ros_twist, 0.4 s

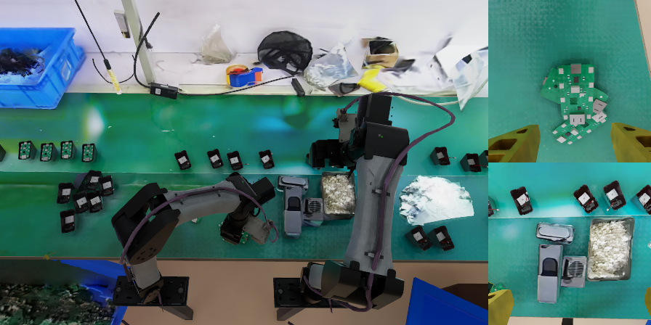R 270 -269 312, 46 2 -89, 2 -100 -2, 94. L 173 -15 53, -1 4 -100, -92 40 3, 52. Camera -139 -31 918, 54 0 -84, 1 -100 1

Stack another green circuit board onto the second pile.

right_twist: {linear: {x: 0.000, y: 0.000, z: 0.000}, angular: {x: 0.00, y: 0.00, z: 0.00}}
right_gripper: {position: 0.094}
left_twist: {linear: {x: -0.015, y: -0.007, z: -0.022}, angular: {x: -0.01, y: 0.00, z: -0.03}}
left_gripper: {position: 0.052}
